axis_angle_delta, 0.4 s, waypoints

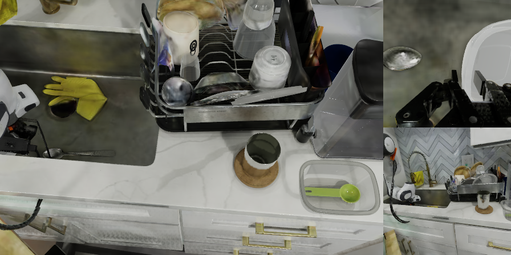R 315 405 51, -13 18 -98, -56 80 22, 32. Camera 313 -261 963, 35 29 -89, 64 -77 1

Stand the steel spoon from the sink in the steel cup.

position: 2.6 -2.8 3.3; rotation: -0.18 0.18 -0.97 16.9; gripper: 2.6
